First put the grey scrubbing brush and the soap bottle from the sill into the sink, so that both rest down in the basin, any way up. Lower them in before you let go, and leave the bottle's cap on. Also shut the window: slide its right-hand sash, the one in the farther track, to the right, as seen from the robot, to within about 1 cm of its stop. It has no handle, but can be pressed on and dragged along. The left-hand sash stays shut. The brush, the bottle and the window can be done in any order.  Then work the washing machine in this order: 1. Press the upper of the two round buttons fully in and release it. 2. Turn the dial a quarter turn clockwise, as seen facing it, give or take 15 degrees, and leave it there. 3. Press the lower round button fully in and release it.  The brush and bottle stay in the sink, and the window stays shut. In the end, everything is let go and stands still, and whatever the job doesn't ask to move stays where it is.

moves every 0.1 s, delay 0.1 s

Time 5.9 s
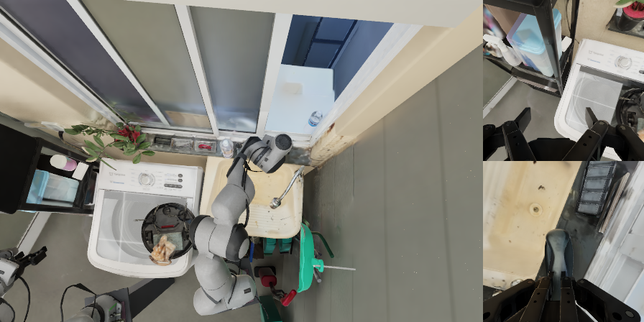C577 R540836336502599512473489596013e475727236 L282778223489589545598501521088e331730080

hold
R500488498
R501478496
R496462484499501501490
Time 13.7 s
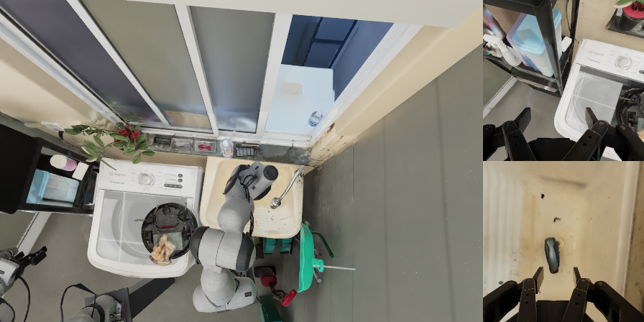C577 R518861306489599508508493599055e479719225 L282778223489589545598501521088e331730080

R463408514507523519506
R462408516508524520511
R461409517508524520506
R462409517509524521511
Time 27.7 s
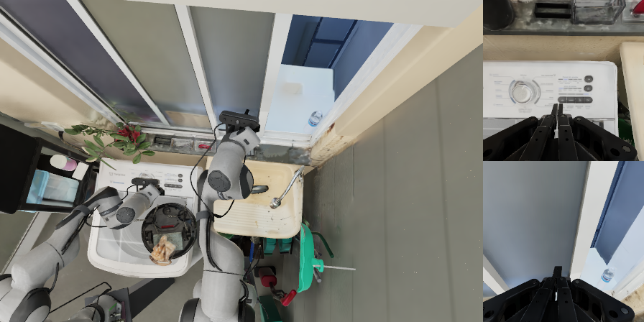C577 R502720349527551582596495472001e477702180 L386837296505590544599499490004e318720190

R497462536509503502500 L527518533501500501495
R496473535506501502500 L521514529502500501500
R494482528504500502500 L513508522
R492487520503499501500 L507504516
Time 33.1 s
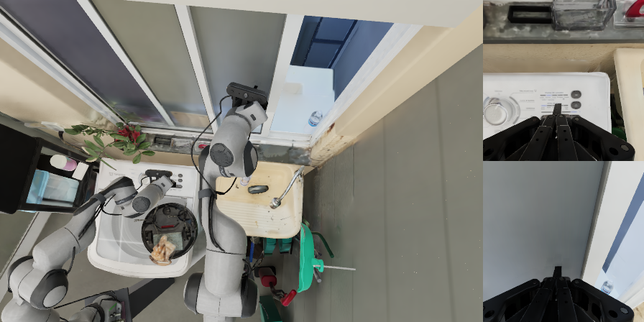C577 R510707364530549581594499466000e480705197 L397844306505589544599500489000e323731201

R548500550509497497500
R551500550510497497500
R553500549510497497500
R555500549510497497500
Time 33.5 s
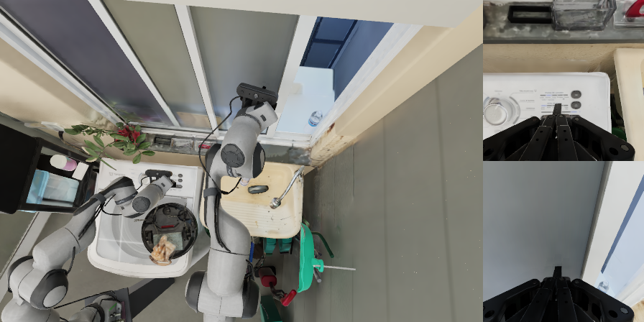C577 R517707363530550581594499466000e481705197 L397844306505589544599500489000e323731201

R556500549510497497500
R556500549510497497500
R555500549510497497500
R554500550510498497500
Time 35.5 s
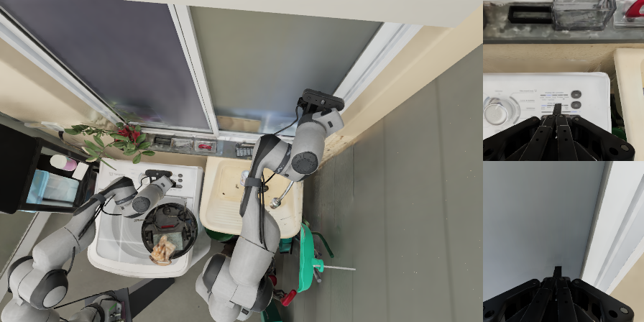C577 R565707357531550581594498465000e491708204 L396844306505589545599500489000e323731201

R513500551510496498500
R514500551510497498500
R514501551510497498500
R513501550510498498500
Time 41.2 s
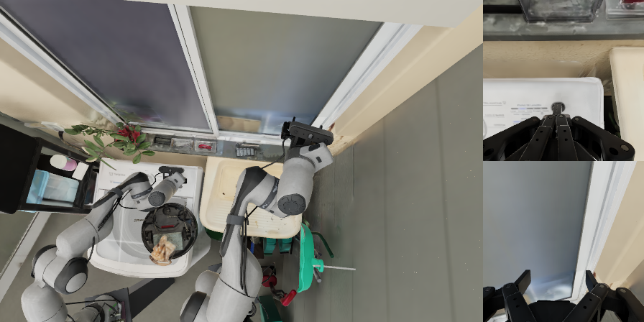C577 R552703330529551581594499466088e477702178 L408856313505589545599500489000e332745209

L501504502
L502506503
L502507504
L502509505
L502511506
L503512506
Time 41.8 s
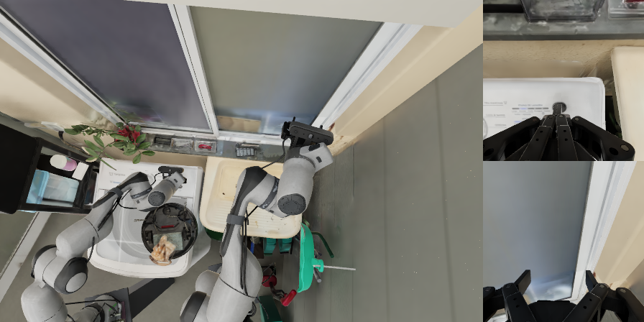C577 R552703331530551581594499466088e477702179 L407857313504589544599501489000e331745209

L505513507
L506513508
L507512510
L507512511
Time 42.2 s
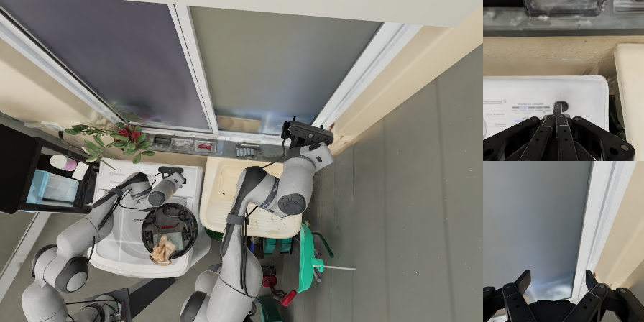C577 R552703331530550581594499466088e477702179 L406859313504590544599501489000e331746210

L508512513
L508512513
L509512514
L510512514
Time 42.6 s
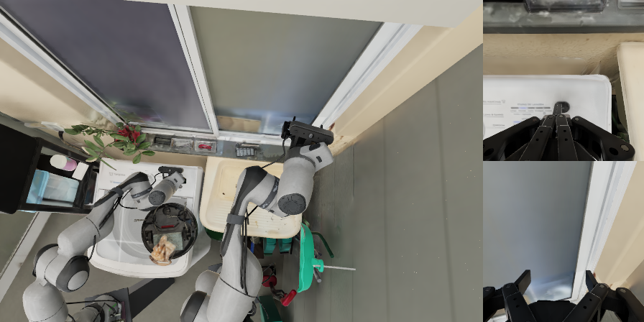C577 R552703331530550581594499466088e477702179 L406860313504590543599501490000e332747210

L510513514
L509514514
L508516514
L508518515
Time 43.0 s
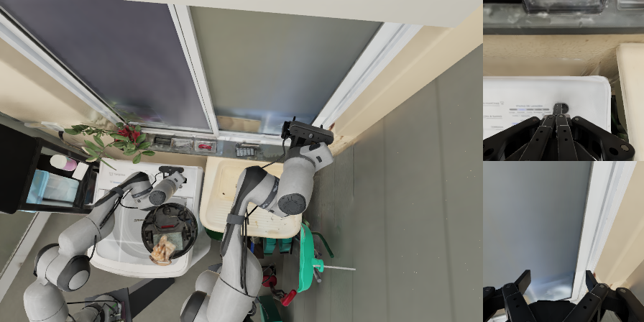C577 R552703331530550581594499466088e477702179 L406860314504590544599501490000e332747210

L508520515
L508522516
L507524516
L507525515
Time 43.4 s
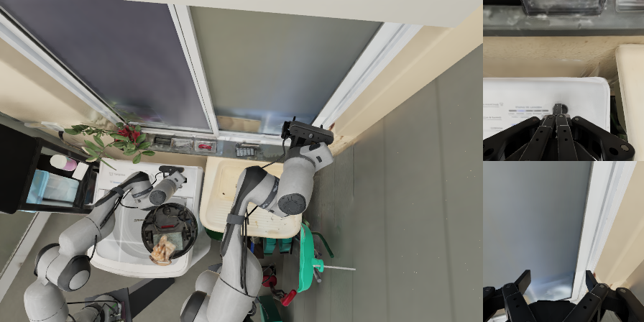C577 R552703331530550581594499466088e477702179 L407860314504590544599501490000e332748210

L500500500500500500500
hold
hold
hold
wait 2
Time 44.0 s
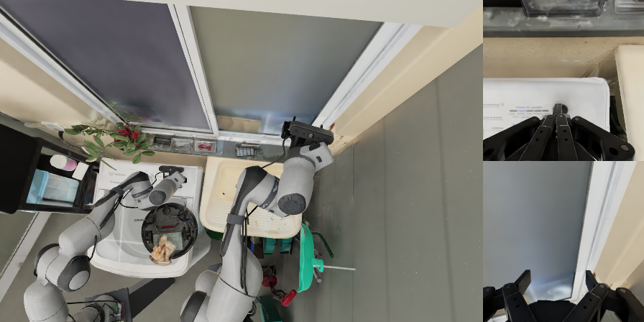C577 R552703331530550581594499466088e477702179 L407859314504590544599501490000e332747210

hold
L499491495
L498481490
L480472481499491496519
L461465474498483491519
L439475474497475488540
L423487476497471486531
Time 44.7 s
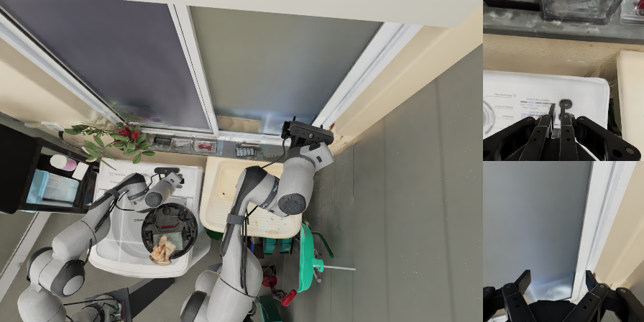C577 R552703331530550581594499466088e477702179 L402853311504590544600496500016e329740207

L418499478496468484540
L420506478496467483538
L426510482496468483540
L430512487497470484538
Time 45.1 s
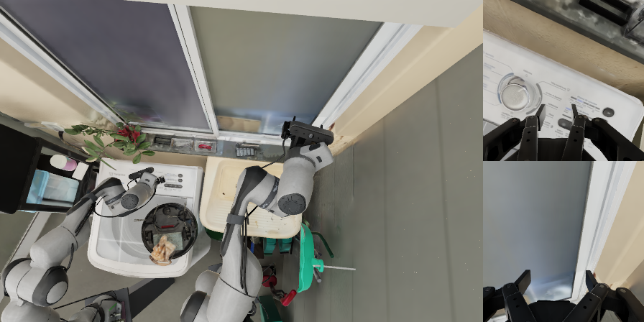C577 R552703331530550581594499466088e477702179 L373854307503591542591480536054e320731201

L449510493498477487534
L466509498498484490525
L488504499499491494517
L502500500499496496508
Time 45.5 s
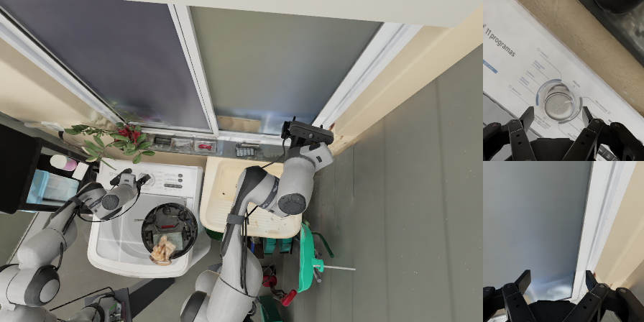C577 R552703331530551581594499466088e477702179 L357857306503591541580473554084e315729199

L510498500
L511497501
L511498501
L511498501
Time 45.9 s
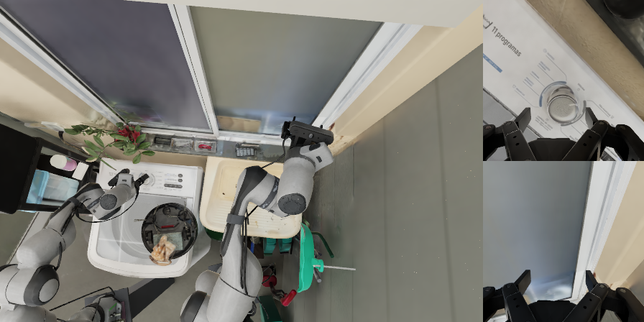C577 R552703331530551581594499466088e477702179 L356858306504591540577472557088e314729199

L509498501
L505499501
L501499502
L499500502
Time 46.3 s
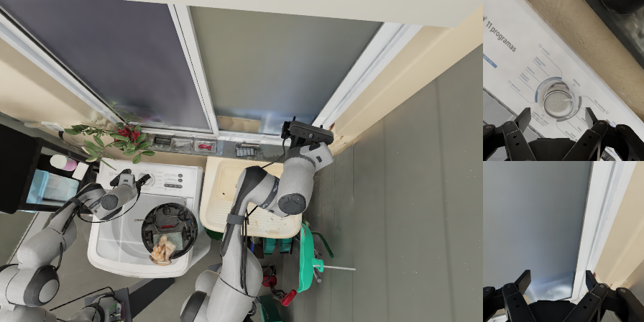C577 R552703331529551581594499466088e477702179 L359857306505591540577471556088e314729199

L498500502
L499500502
L499500502
hold
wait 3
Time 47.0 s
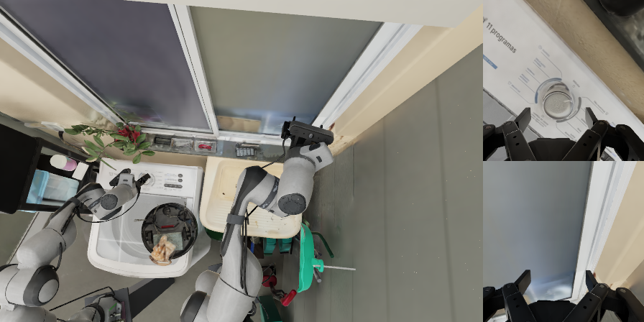C577 R552703331529551581594499466088e477702179 L358857306505591540577471556088e314729199

hold
L500506503
L500511505
L501519508
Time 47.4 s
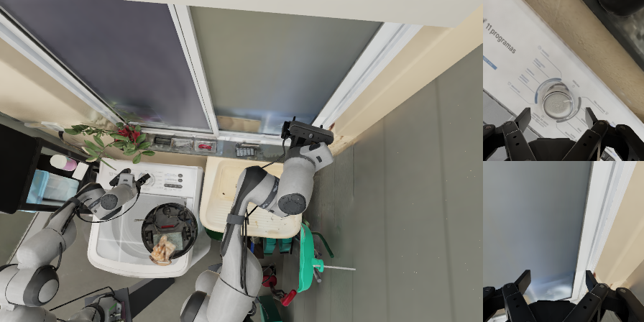C577 R552703331529551581594499466088e477702179 L358857306505591540578471556088e314729200

L501525511
L501526512
L502524513
L503517511
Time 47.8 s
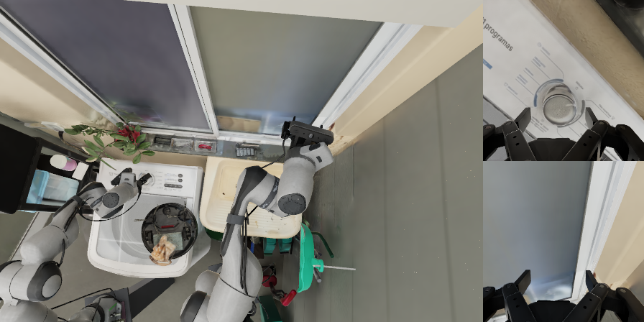C577 R552703331529551581594499466088e477702179 L358863308505592539577472557088e314732203

L503510509
L502505507
L501503506
L501502504502501501460
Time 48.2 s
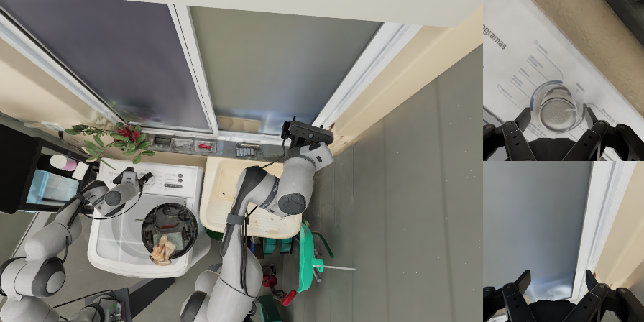C577 R552703331529551581594499466088e477702179 L358865309505592539577472557088e315735204

L501502502502500501460
L501502500501499500460
L501501499500499499460
L500500499500499499460
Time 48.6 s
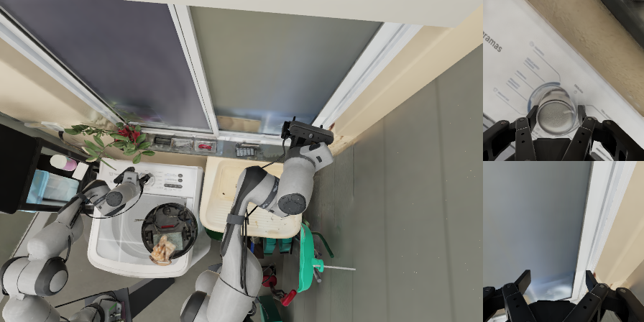C577 R552703331529551581594499466088e477702179 L358865310504591540579472555064e316735205

L502499500500499499460
L502498500500499499460
L502499500500499499460
L502498500
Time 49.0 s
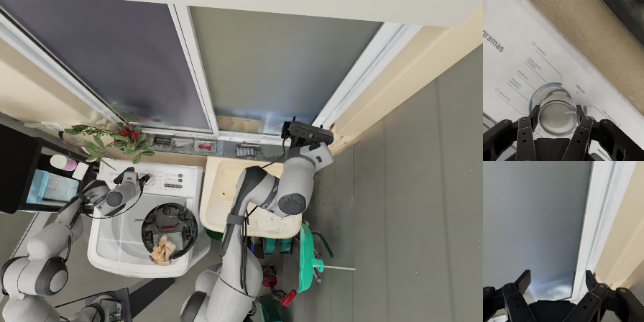C577 R552703331529551581594499466088e477702179 L358866310504591540578472556061e316735205

L502498500
L502498500
L502498500
L502498500501511504490
L502498500501522509490
L502499500502540517490
L502499500502554523490
L502499499502563527490
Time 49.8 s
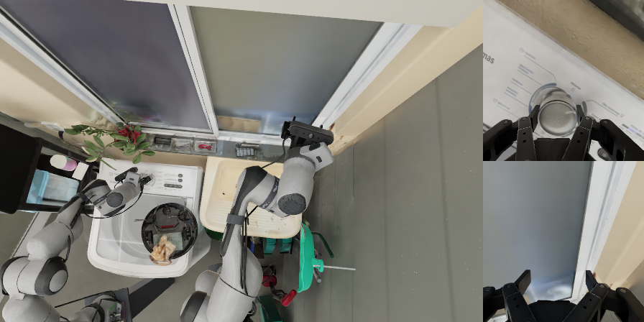C577 R552703331529551581594499466088e477702179 L358866310504591542594483528061e315736205

L501499499501567530490
L501499499501569530490
L500499499502569531490
L500499499501560527490
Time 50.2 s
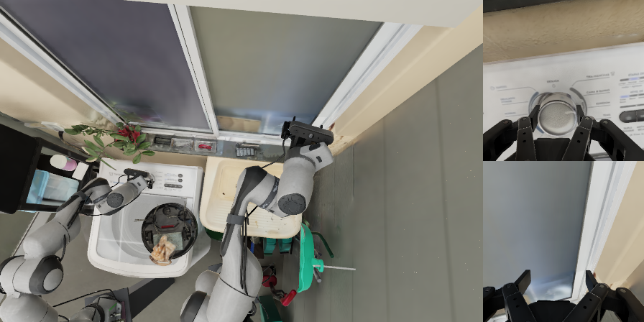C577 R552703331529551581594499466088e477702179 L359866310504591542595509470061e312737206

L499499499501551523490
L499499500500534515490
L498499500500520509490
L498499500499510505490
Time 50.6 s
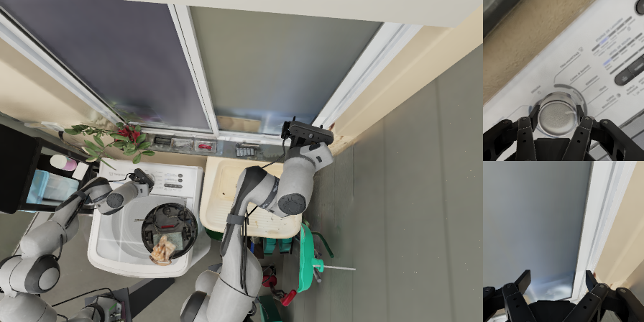C577 R552703331529551581594499466088e477702179 L359866310505591541568527432061e309737206

L498499500499506503490
L498499500499504502490
L498499500499503502490
L498499500
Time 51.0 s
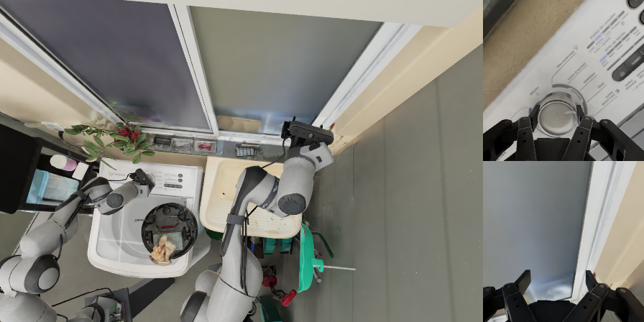C577 R552703331529551581594499466088e477702179 L359866310505591541564529429061e309737206

L498499500
L498499500499502501520
L498499500499502501520
L498499500499502501520
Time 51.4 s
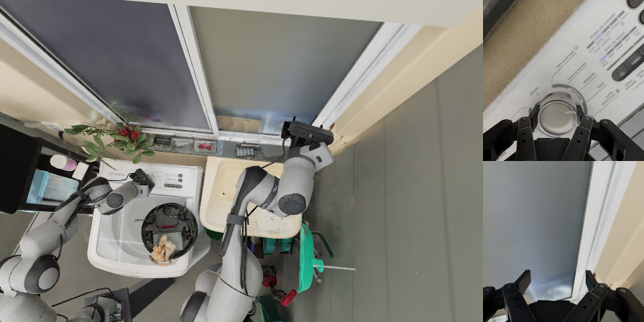C577 R552703331529551581594499466088e477702179 L359866310505591542564529429064e308737206

L498499500499502501514
L497499499499502501505
L497500499
L498500498
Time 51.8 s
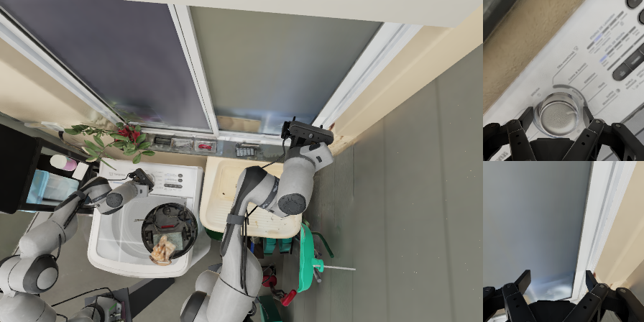C577 R552703331529551581594499466088e477702179 L359865310506591541562529427081e308738206

hold
L501500498
hold
hold
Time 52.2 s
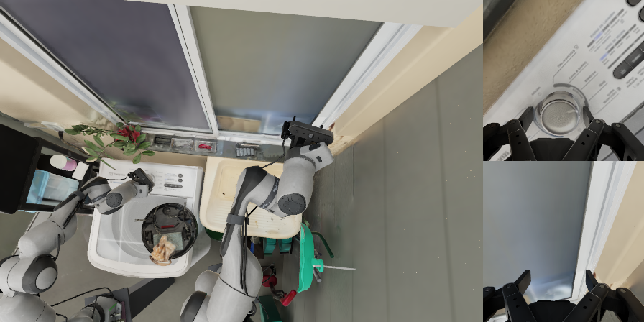C577 R552703331529551581594499466088e477702179 L358865310505591541562529427081e307738206

hold
L499492495
L499483491
L505466483499496499494
L509451475499493498494
L529456475500484495476
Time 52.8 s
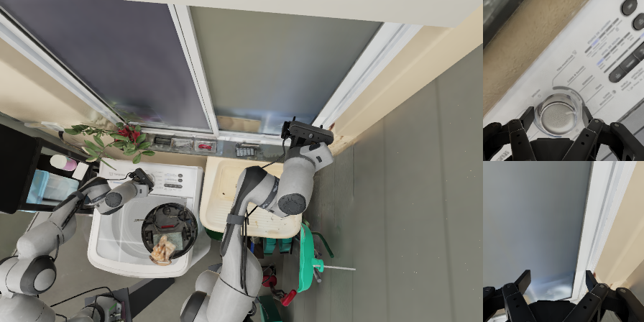C577 R552703331529551581594499466088e477702179 L361862310507591541564527428077e307736205

L547467477500476492480
L563482481499469488463
L572493485499466486473
L573497492500464485462
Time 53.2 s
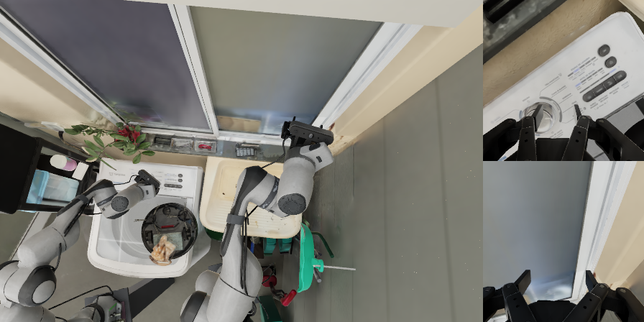C577 R552703331529551581594499466088e477702179 L376853304507591541579520442049e314730201

L571497499501463485471
L567500505501464485464
L565506510501466486473
L544516516501475489482
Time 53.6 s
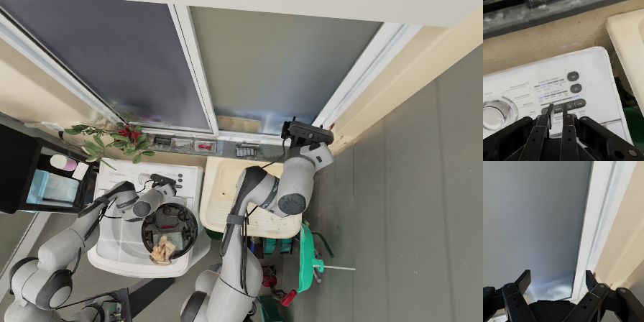C577 R552703331529551581594499466088e477702179 L398852300506590542595507471013e327732201

L525525521501484493491
L509527523501490496500
L501525523501493497500
L501515518501495497500
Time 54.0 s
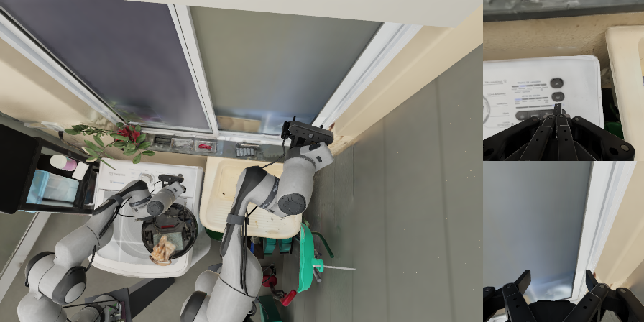C577 R552703331529551581594499466088e477702179 L406858302505590542599502485000e334738204

L504506513502496498500
L506500509502497498500
L505497507503498498500
L504497506502498498500
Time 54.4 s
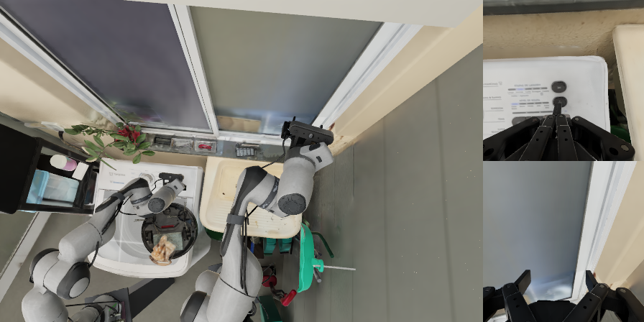C577 R552703331529551581594499466088e477702179 L406862305505591542599501486000e335741206

L503498506502497498500
L503498505502498498500
L503499504
L502500502
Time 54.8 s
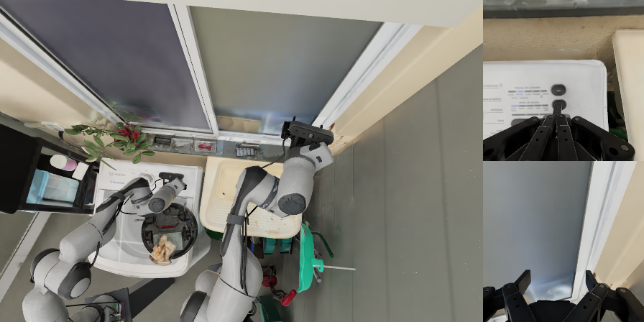C577 R552703331529551581594499466088e477702179 L407861306505590543599501488000e336741206

hold
hold
hold
hold
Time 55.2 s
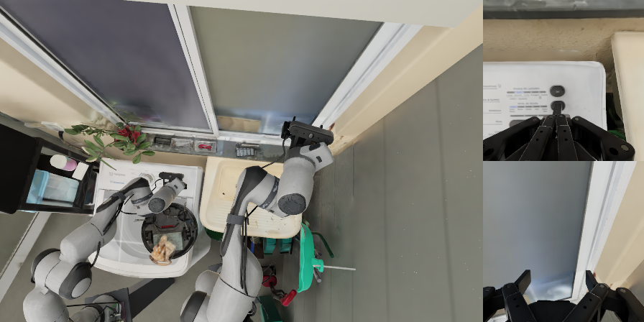C577 R552703331529551581594499466088e477702179 L407861306505590544599500488000e336742206

L500502501
L500504502
L500505503
L500506503
L500506503
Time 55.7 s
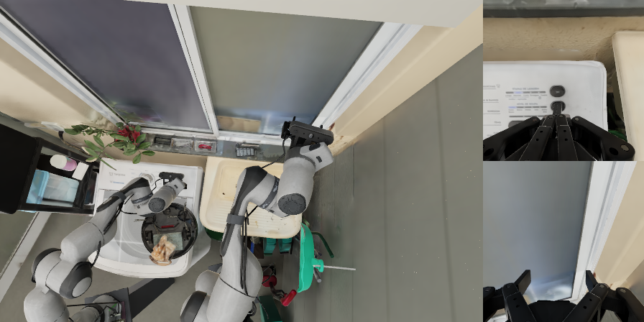C577 R552703331529551581594499466088e477702179 L407862306506590544599499489000e336742206

L501506504
L501506504
L501506504
L501506504
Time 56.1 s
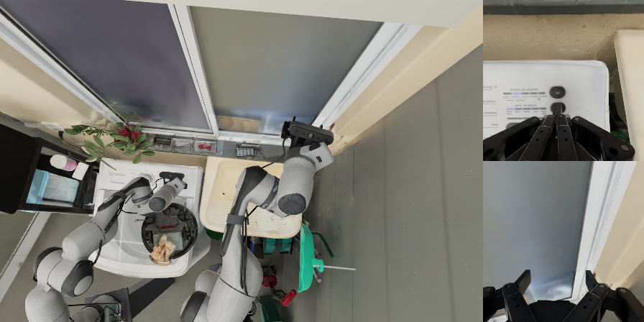C577 R552703331529551581594499466088e477702179 L407864307506590544599499489000e336744207

L500500500
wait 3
L499492496
L499484492
L493470483500500500515
L487457474500500500515
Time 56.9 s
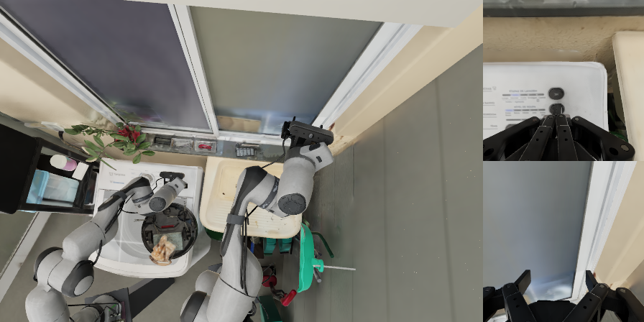C577 R552703331529551581594499466088e477702179 L408862307506589544599499488001e336743206

L480454468499499501532
L473456465498499501524
L469462463497499501540
L467467463497499501535
